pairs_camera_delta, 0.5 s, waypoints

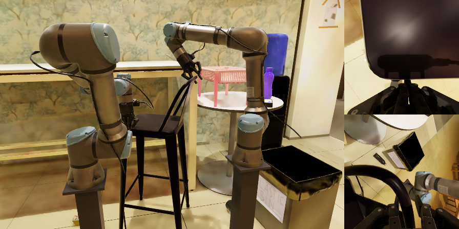R 157 -207 1312, 57 82 -3, 71 -51 -48, 37. L -238 101 1209, 5 96 26, 97 2 -25, 0. Camera 1160, -1 -96 -28

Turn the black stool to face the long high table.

R: position x=+2 y=+12 z=-44 rotation rx=+0.1 ry=+10.6 rz=+2.8 grip=-1 | L: position x=-25 y=-12 z=+37 rotation rx=+0.7 ry=+10.4 rz=+4.1
